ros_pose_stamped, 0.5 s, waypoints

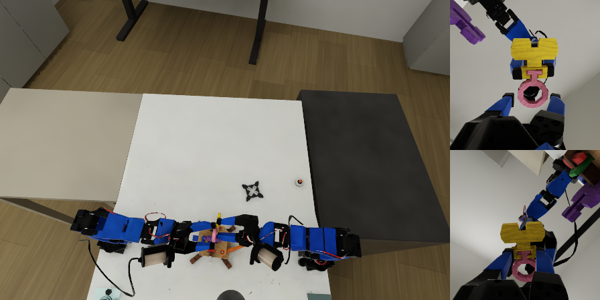R 14 -14 211, 7 100 -2, -78 4 -62, 28. L -12 10 228, -6 -100 8, 74 1 67, 45. Camera -90 -19 824, 47 2 -88, 8 -100 2
right_pose: {position: {x: 0.0140, y: -0.0143, z: 0.2115}, orientation: {x: -0.631, y: 0.332, z: 0.285, w: 0.641}}
right_gripper: {position: 0.0283}
left_pose: {position: {x: -0.0124, y: 0.0103, z: 0.2276}, orientation: {x: 0.629, y: 0.257, z: -0.319, w: 0.661}}
left_gripper: {position: 0.0454}

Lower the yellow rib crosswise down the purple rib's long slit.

right_pose: {position: {x: 0.0107, y: -0.0127, z: 0.2052}, orientation: {x: -0.622, y: 0.339, z: 0.302, w: 0.638}}
right_gripper: {position: 0.0000}
left_pose: {position: {x: -0.0075, y: 0.0773, z: 0.1924}, orientation: {x: 0.737, y: 0.301, z: -0.263, w: 0.545}}
left_gripper: {position: 0.0468}
